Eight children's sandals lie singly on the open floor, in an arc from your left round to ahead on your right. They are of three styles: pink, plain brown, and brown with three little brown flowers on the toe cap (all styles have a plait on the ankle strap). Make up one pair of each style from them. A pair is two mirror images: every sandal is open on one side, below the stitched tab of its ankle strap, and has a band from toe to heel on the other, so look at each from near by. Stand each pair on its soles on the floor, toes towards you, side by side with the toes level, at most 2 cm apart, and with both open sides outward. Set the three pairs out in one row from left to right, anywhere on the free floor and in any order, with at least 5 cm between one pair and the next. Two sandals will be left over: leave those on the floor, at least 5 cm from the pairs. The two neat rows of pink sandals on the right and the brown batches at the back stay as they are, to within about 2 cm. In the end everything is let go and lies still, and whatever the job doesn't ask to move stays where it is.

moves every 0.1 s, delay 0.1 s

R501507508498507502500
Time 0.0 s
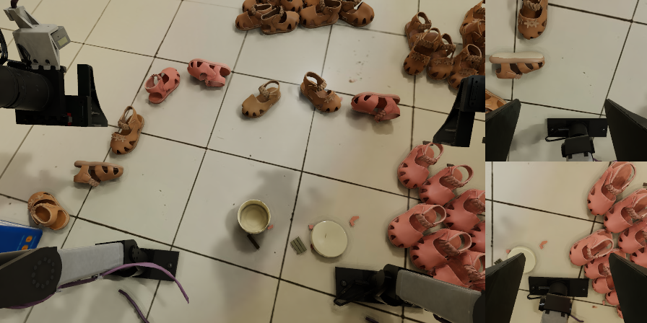C569 R595605298501588548600502494087 L420605313505589546600499492087

R502514517496515503500
R502520524494521504500
R502523525493525504500
R503523525495527504500
R503521525496528503500
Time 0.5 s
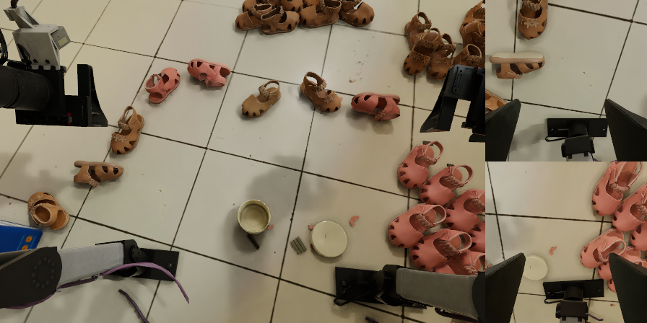C569 R595612306505591541597505477087 L420605313505589546600499492087

R502522525496529502500
R502524526497529501500
R502523528499530500500
R502522527499530499500
R503523527499530498500
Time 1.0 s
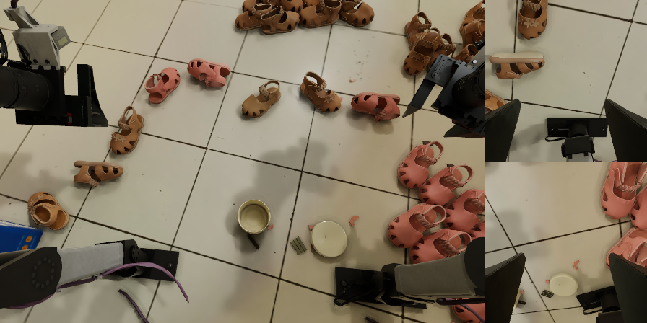C569 R594623316514594531584505446087 L420605313505589546600499492087

R504523529500530497500
R505520531503530496500
R505518532504530495500
R505517533505530494500
R506517534506530494500
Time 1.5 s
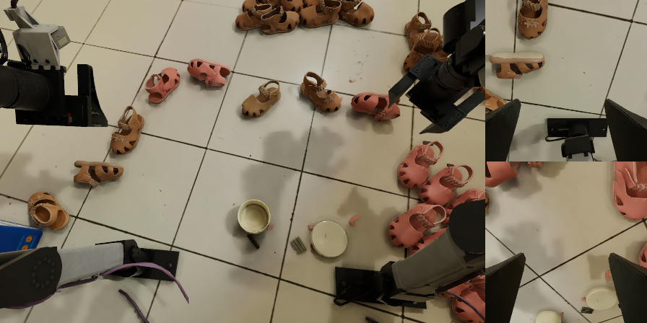C569 R594635326526594521562500421087 L420605313505589546600499492087

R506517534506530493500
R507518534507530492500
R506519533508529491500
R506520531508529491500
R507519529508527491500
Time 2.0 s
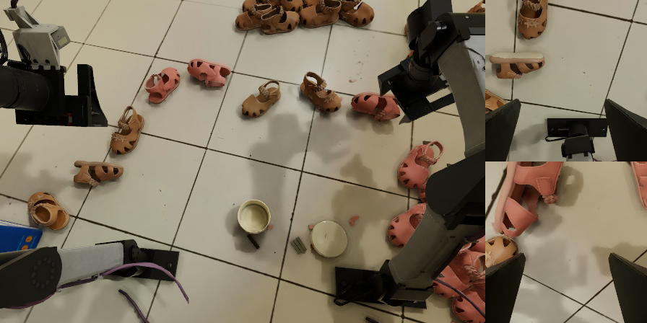C569 R593645339538591514532501405087 L420605313505589546600499492087

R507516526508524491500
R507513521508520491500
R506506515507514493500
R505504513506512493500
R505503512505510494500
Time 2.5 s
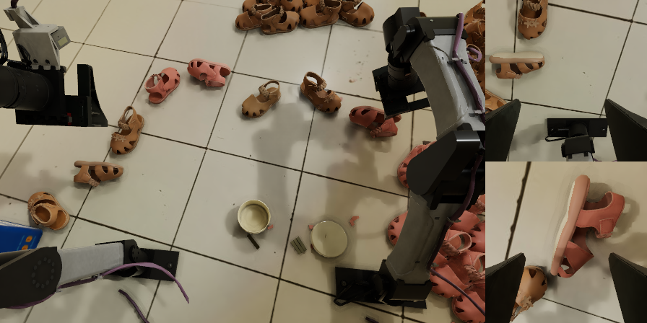C569 R594652347547588509509506401087 L420605313505589546600499492087

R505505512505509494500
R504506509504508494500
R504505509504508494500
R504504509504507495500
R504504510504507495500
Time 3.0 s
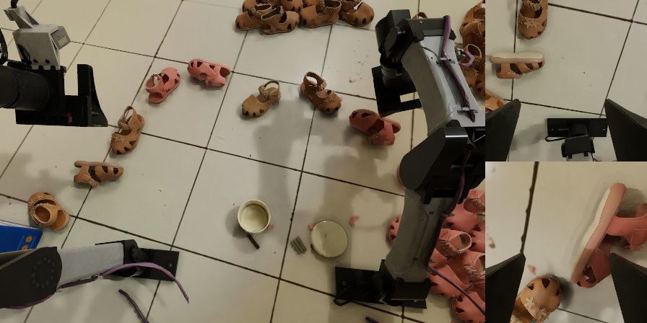C569 R594655350551585508500510400087 L420605313505589546600499492087

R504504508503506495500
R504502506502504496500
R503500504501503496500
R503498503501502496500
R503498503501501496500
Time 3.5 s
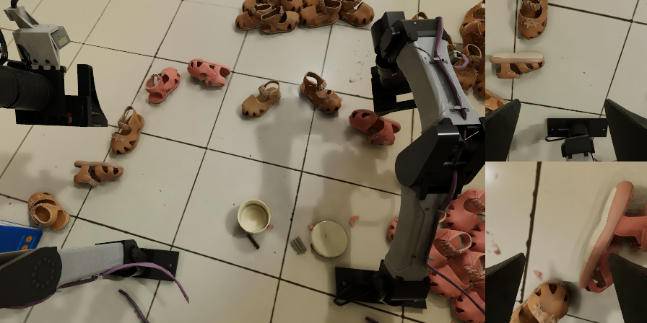C569 R594657352553584507495512401087 L420605313505589546600499492087

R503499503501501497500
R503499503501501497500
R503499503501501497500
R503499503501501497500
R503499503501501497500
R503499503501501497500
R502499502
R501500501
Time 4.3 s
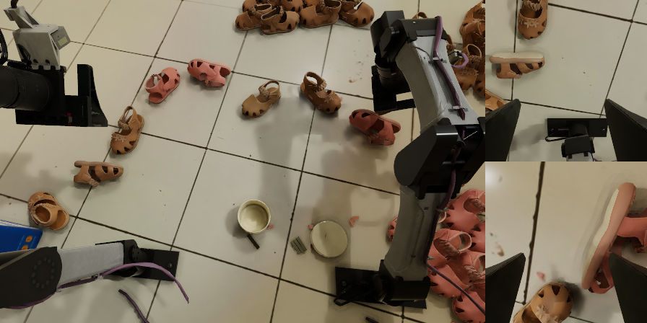C569 R594656353555583508494513401087 L420605313505589546600499492087

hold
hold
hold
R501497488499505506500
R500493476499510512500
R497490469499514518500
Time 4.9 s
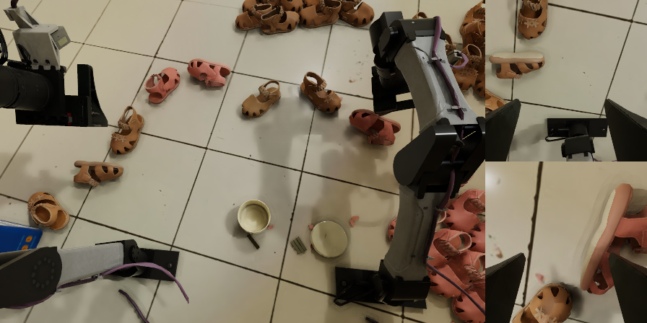C569 R594657351555584505493511401087 L420605313505589546600499492087

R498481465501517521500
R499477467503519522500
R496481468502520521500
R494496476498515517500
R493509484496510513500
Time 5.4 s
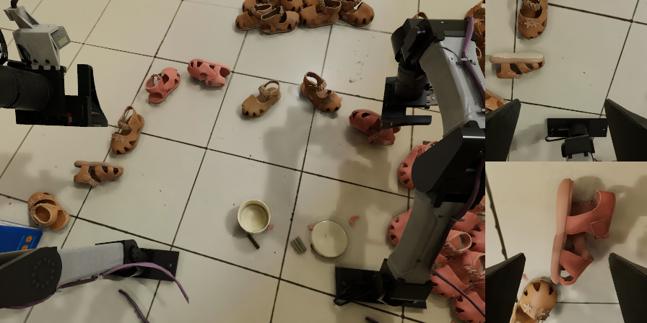C569 R595656339536593490471501404087 L420605313505589546600499492087

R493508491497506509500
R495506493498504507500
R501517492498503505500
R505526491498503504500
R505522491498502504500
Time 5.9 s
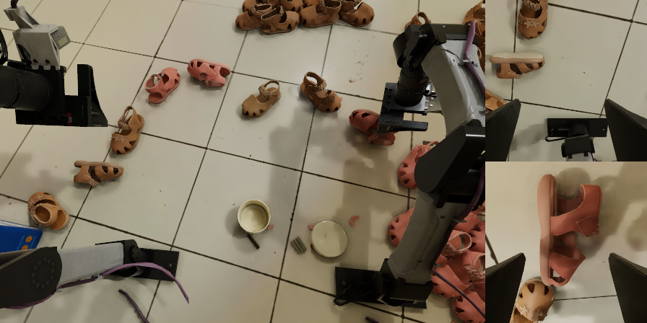C569 R593660337529595486466497406087 L420605313505589546600499492087

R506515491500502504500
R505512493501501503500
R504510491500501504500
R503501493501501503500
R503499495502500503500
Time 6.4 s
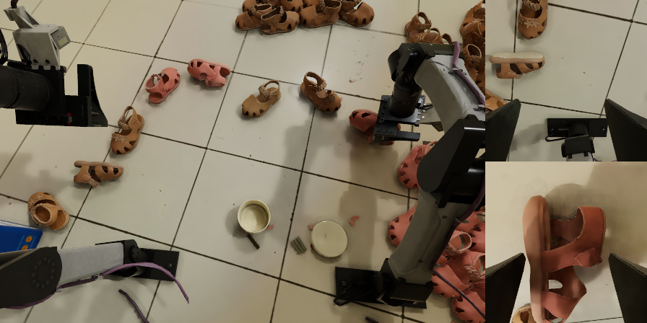C569 R595670335528594483464494407087 L420605313505589546600499492087

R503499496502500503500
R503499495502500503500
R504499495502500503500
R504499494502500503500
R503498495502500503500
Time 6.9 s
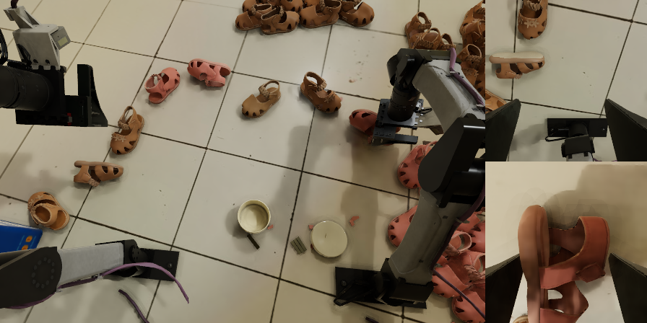C569 R596673334528594483464494407087 L420605313505589546600499492087

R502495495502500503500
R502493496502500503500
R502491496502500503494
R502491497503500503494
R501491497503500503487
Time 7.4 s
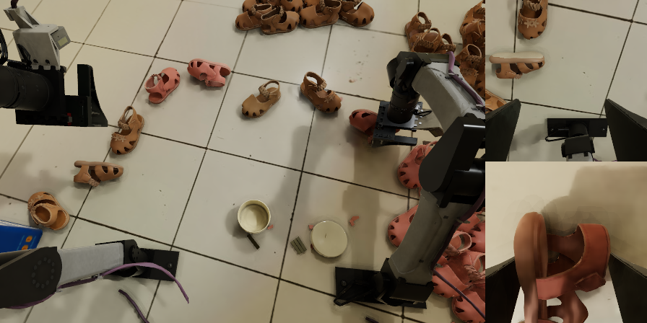C569 R597675334528594482464493407083 L420605313505589546600499492087

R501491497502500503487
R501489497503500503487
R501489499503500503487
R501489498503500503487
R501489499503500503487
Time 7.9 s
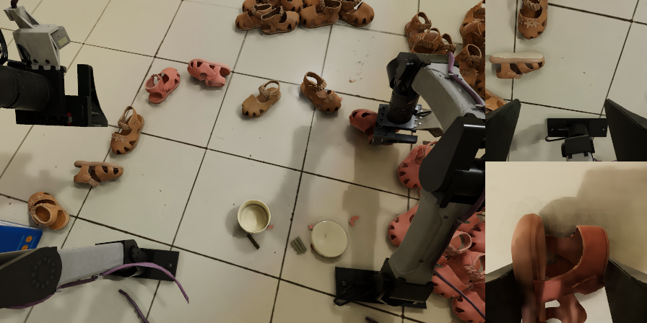C569 R597675333528594482464493407068 L420605313505589546600499492087

R501489499503500503494
R501489499504500503494
R501489499504500503494
R501489498503500503504
R501489497503500503500
R501489498503500503500
R501489497503500503500
R501489498503500503500
R501489497503500503500
R501489498503500503500
R501489497503500503500
R501489497503500503500
R501489498503500503500
R501489498503500503500
R501489498503500503500
R501489498503500503500
R501489498503500503500
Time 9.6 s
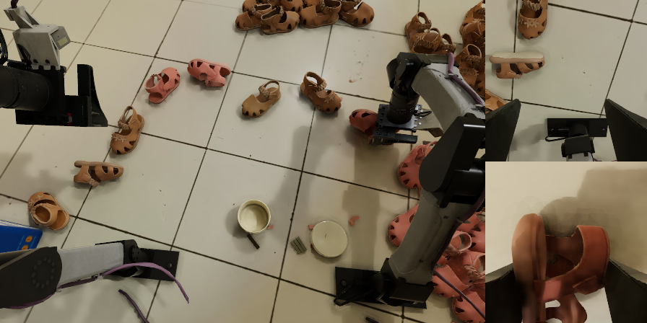C569 R597675333528594482464493407068 L420605313505589546600499492087

R501489498503500502500
R500491499
R499495500
R499498500
hold
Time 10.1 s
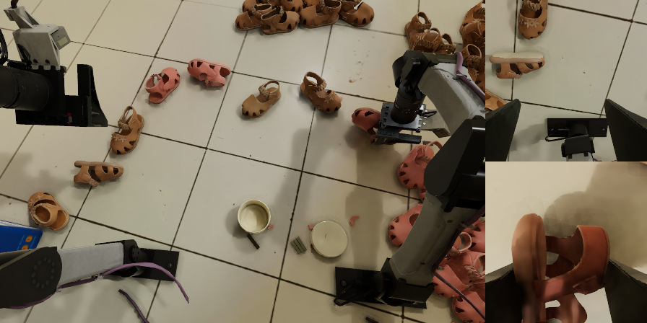C569 R597673333526595485464495407068 L420605313505589546600499492087

hold
R498487501500498500500
R496475501499497500500
R490467504499489498500
R485466508500482496500
R481474505498477494500
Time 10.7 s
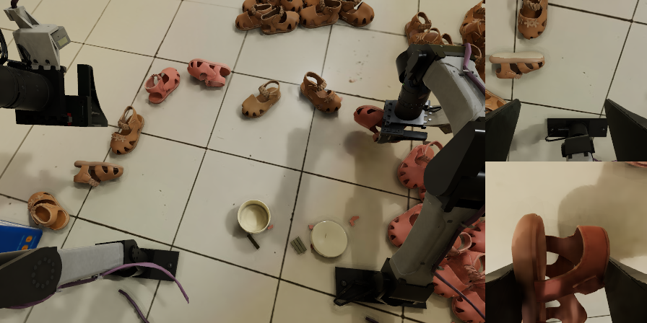C569 R596667332526595483468492406068 L420605313505589546600499492087

R479480504497474492500
R481486503496474491500
R483488502496474490500
R485490502496474490500
R485491502495474490500
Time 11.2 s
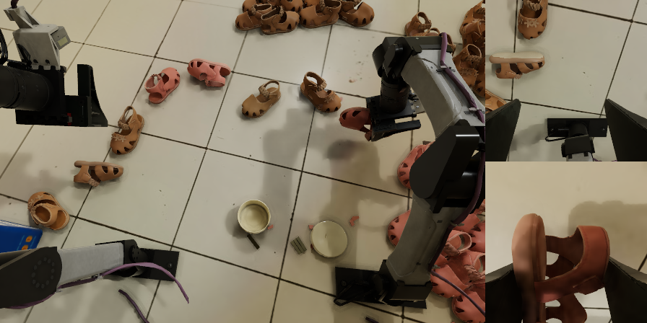C569 R587663332537592487498487401068 L420605313505589546600499492087

R485492501495474490500
R485493502495474489500
R485494501494473489500
R485494501494474489500
R485495500493474488500
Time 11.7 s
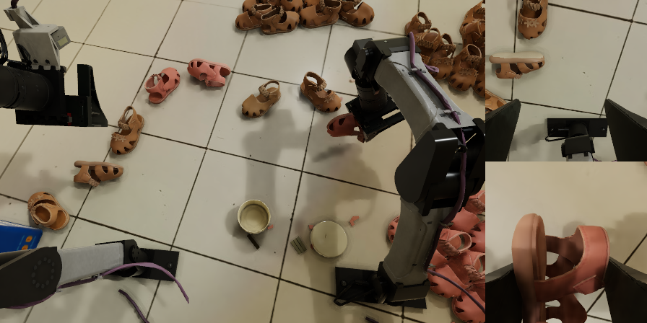C569 R580661331548588494529478407068 L420605313505589546600499492087

R485496500493474488500
R485498500493474488500
R485499500492475487500
R485499498491475486500
R485500500492475486500
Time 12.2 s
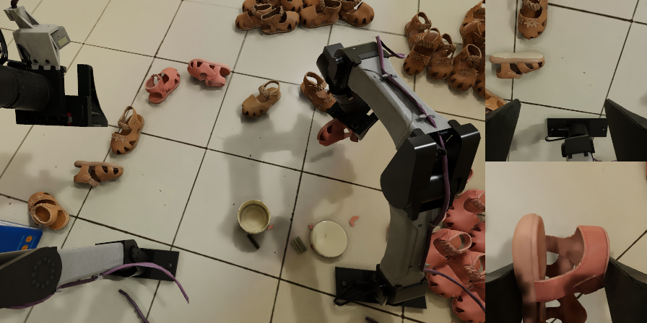C569 R572660330557582505554467423068 L420605313505589546600499492087

R485502500491475486500
R485503499490475485500
R485504499490476484500
R484506500490476483500
R484508500490476483500
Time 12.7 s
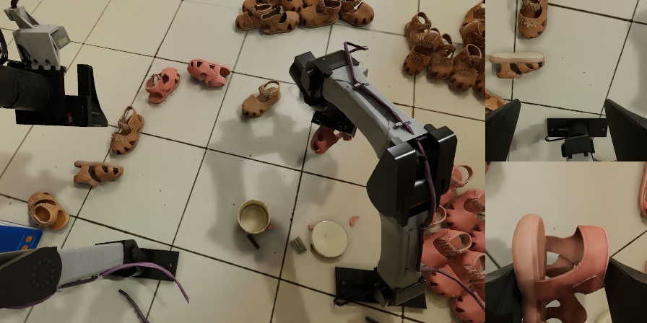C569 R564657330563576517570454445068 L420605313505589546600499492087

R485510501490476482500
R486512500489476481500
R485512500489477480500
R485511500489477480500
R484511500489477479500
